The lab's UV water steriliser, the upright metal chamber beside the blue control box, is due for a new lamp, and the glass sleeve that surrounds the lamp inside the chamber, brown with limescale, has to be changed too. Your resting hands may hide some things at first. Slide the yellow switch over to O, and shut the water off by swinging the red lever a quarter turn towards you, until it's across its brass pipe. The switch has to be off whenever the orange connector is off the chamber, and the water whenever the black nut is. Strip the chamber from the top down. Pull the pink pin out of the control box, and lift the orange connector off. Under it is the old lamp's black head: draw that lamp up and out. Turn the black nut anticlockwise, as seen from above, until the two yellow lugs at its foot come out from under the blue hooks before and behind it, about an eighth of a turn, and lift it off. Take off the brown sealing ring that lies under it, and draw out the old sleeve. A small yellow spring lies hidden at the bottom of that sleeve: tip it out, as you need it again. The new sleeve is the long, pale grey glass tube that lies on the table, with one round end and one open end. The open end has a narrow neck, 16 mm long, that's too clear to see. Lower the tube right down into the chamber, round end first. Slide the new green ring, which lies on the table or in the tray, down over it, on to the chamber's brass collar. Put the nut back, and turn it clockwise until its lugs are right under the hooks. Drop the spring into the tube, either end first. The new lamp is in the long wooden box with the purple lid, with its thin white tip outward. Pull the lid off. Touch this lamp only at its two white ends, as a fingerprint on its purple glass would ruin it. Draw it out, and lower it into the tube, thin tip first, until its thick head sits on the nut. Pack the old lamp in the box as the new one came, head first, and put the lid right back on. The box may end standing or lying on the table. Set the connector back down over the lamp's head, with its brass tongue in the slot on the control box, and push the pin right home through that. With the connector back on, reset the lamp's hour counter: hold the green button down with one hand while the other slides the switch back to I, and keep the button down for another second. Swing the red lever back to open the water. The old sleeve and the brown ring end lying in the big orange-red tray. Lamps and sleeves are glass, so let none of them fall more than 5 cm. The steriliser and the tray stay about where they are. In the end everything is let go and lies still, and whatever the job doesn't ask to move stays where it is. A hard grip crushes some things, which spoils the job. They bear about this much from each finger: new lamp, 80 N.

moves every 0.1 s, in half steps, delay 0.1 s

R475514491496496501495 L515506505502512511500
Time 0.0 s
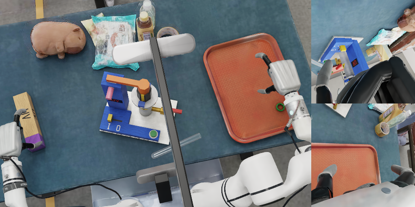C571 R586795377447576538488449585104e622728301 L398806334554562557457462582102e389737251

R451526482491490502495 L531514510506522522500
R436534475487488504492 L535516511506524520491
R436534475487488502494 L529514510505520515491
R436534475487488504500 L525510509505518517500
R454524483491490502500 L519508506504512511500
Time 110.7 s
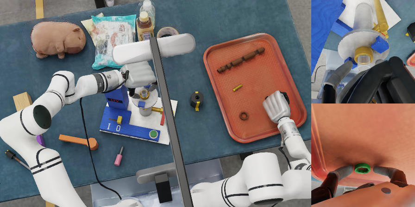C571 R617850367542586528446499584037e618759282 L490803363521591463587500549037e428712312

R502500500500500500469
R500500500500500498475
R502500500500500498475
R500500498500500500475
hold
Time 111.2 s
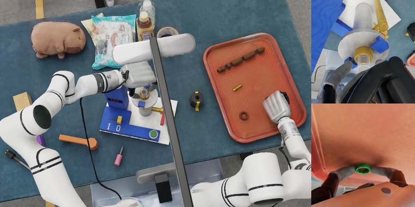C571 R617850367542586528446499584029e618759282 L490803363521591463587500549037e427711312

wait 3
L500476500
L500452500
L481438492503492495512
L461440480506482489512
L445452471505472485521
L443462466505470483518
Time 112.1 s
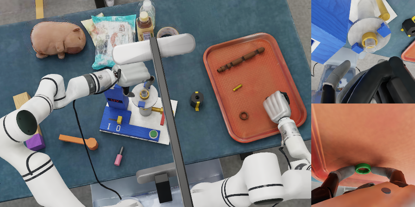C571 R617850366542586528446499584029e618759282 L484790361529591470581492558052e419703303

L458478473503478486511
L456480475503476484514
L446476473505472483513
L458484477501478486509
L457486479503476486510
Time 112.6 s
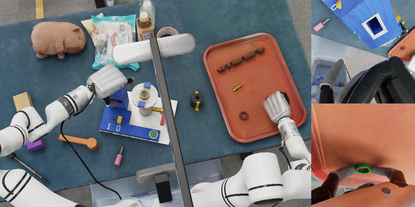C571 R617850366542586528446499584029e618759282 L472786355544588481567482572067e405702290

L445486477507470485509
L457494481502478488507
L458494484503478486506
L442496482507470485506
L429504480505462485505
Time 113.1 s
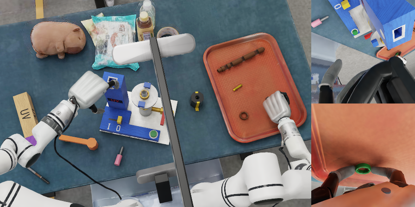C571 R617850366542586528446499584029e618759282 L459783350556583499545470584075e398705278

L432506481503462484500
L434512485503462484500
L431516486503460484500
L435520489503460484500
L436524491503462486500
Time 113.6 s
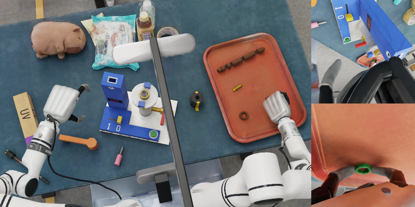C571 R617850366542586528446499584029e618759282 L443785347562576520515463592075e392712269

L438526492500462488500
L436528493500460488500
L440530494500460488500
L442530497500460490500
L445530497498460489500
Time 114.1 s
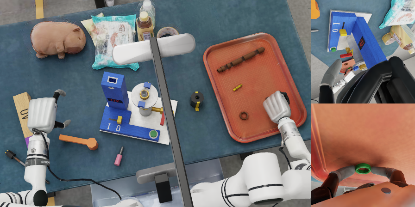C571 R617850366542586528446499584029e618759282 L426792346557571542480463591075e389725264

L447530500498460489500
L451530500498462489500
L453530499496462491500
L453532499496460491500
L455530499496460491500
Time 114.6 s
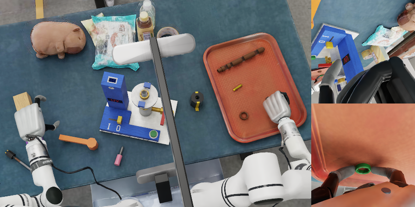C571 R617850366542586528446499584029e618759282 L412801346543569559444469577075e390740264

L457532500496460491500
L459530502496462491500
L463530503494462491500
L463528503493462493500
L467528502493462493500
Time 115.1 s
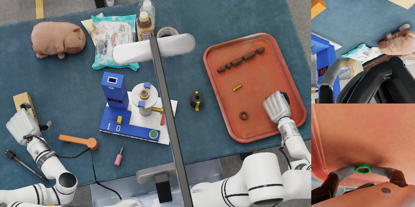C571 R617850366542586528446499584029e618759282 L402809345528570566422477558075e394752268

L467530500491460492500
L469530500491460492500
L471530500492462490500
L472532498492462490500
L472530498491462492500
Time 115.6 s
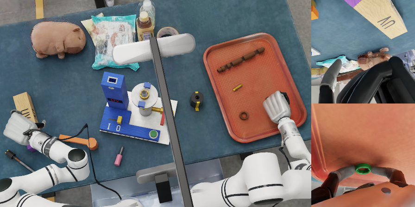C571 R617850366542586528446499584029e618759282 L393817345510574566405486529075e401761276

L474532497491462492500
L476532497491462492500
L476534495489462492500
L476532497489462492500
L486520497495476495500
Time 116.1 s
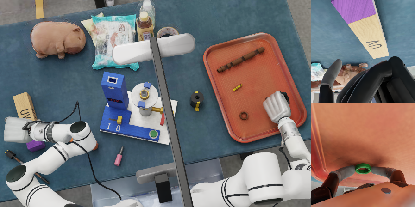C571 R617850366542586528446499584029e618759282 L386825344494580560400494497075e410766286

L490518498495480495500
L489522496493476495500
L488520500495476495500
L494512499496486497500
L496510497496490497500
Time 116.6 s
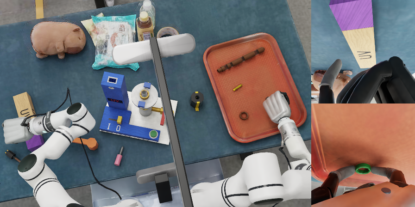C571 R617850366542586528446499584029e618759282 L383829344486583554402498478075e417766293

L495514497496488497500
L494514499496486497500
L494514499497486495500
L494514499497486495500
L495512497496490497500
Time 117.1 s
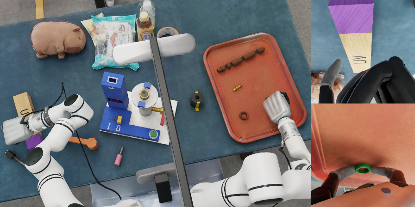C571 R617850366542586528446499584029e618759282 L381832344482585550405499467075e421766298

L500506498
hold
hold
hold
R496472501
R491444502500498500490
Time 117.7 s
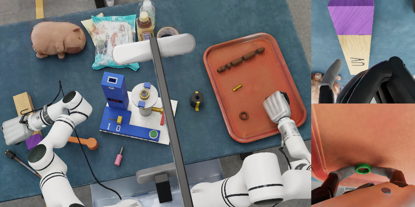C571 R617849366542586528445500584029e619757282 L381833343482586548406500465075e423765299

R456426506502488502490
R422428505500478502490
R399432506499472504490
R400436509499472504490
R415448508500476502490
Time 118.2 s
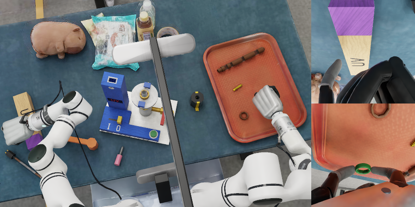C571 R601833367536587533433500574029e624745281 L381833343482586548406500465075e423765299

R427456508502480500490
R436462506502482500490
R454472505502488502490
R456472508502488502490
R445468508500484500490
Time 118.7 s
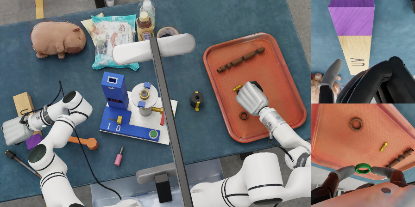C571 R585824367530587539422499562029e625738284 L381833343482586548406500465075e423765299

R433458509502482500490
R454470505502488502490
R454472505500488502490e499478526
R444466505500484500490e498474532
R431460507502480502490
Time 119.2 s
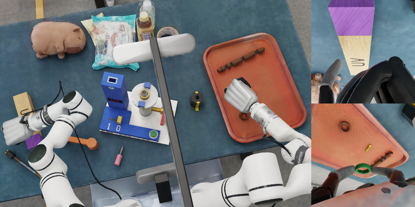C571 R571817368524587542414499552029e625733288 L381833343482586548406500465075e423765299

R454474505500486502490
R454470505500488500490
R444466505500486500490
R432458505502482502490
R454472505502486502490
